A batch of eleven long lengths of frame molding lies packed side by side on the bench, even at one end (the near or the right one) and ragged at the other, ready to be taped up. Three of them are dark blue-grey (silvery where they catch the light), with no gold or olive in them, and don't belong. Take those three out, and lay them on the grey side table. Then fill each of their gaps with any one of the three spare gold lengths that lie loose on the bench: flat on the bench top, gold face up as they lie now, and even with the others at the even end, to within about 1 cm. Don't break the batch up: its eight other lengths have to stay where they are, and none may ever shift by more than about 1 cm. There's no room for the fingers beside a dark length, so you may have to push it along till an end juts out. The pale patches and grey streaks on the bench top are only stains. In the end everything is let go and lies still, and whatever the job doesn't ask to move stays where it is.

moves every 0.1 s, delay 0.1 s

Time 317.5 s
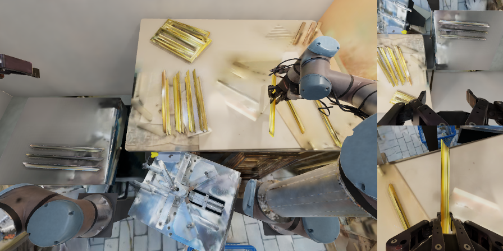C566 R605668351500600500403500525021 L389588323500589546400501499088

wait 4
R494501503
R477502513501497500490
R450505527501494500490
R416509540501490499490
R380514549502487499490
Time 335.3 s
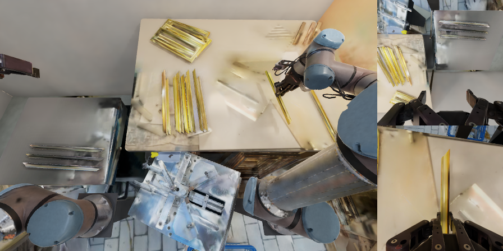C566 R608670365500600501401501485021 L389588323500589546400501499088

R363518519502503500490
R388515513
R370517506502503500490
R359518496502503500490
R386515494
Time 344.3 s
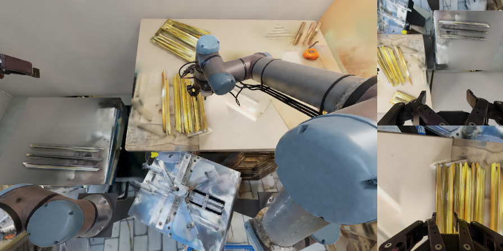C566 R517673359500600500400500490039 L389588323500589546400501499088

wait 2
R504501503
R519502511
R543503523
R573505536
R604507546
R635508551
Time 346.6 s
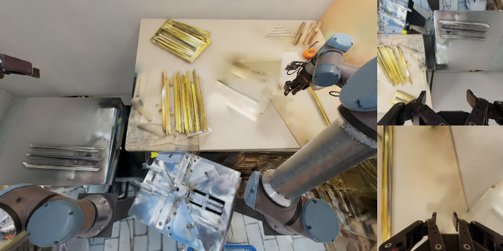C566 R644680369500600500401500489039 L389588323500589546400501499088

R599505452
R597505445
R588505445
R579504447
R562503456
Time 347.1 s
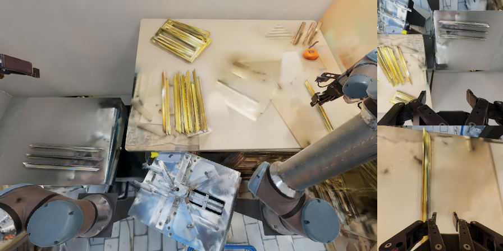C566 R674682352500600500401500488039 L389588323500589546400501499088

R542502469
R525501481
R513501489
R507500495
R503500498
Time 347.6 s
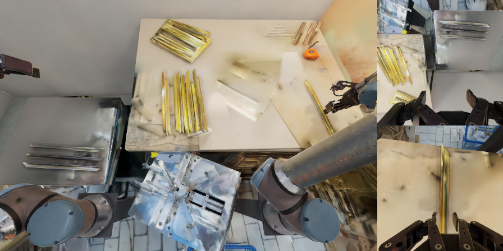C566 R684682345500600500401500488039 L389588323500589546400501499088

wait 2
R498500502
R498500502
R498500502
R498500502
hold
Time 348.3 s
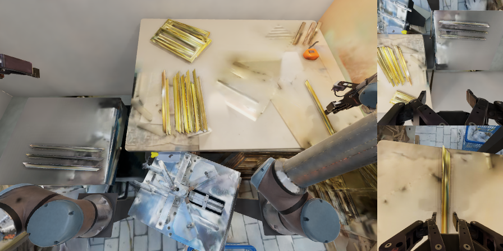C566 R685682344500600500401500488039 L389588323500589546400501499088

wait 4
R500506498
R500512496
R499518495
R498523493
R498525493
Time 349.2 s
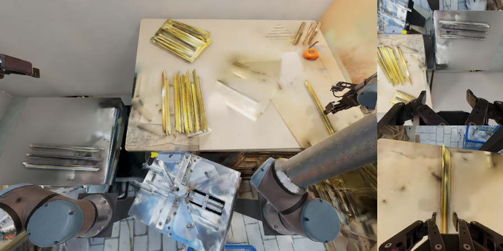C566 R684685344500600500401500488039 L389588323500589546400501499088

R498520494
R499515495500500501461
R499509496500500501461
R499506497500500501461
R499504498
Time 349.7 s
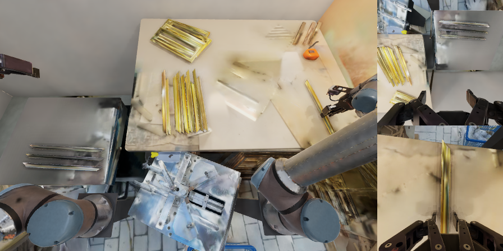C566 R684689343500600500401500488025 L389588323500589546400501499088

R500503498500500500475
R499503498500500500479
R499503498500500500479
R499503498499500500479
R499502498
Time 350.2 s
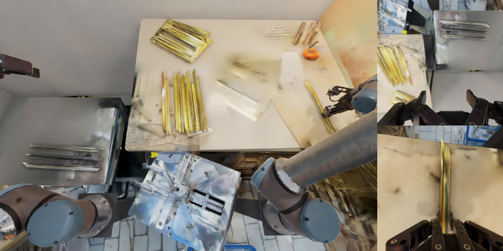C566 R684689343500600501401500488021 L389588323500589546400501499088

R499502498
R499502498
R499502498
R499491498
R499480498
R492465498
R487451498
R480449497
R475450496
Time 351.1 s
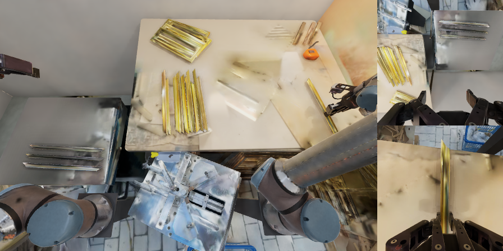C566 R682681342500600499401500488021 L389588323500589546400501499088

R471454496
R469457495
R476468496
R483478497
R490488498
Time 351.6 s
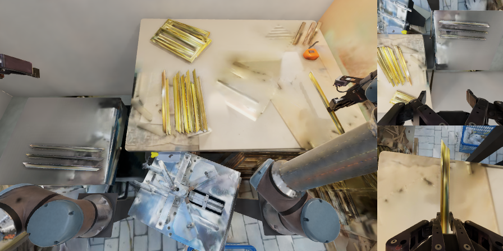C566 R674669341500600500401500488021 L389588323500589546400501499088

R494494498
R497497499
R498498499
hold
hold
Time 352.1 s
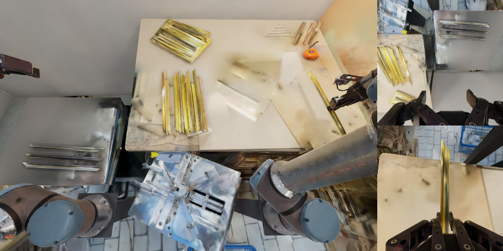C566 R673667341500600500401500488021 L389588323500589546400501499088

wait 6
R498501504
R488502513
R473502528
R453503545501501500490
R430504561
R405506574
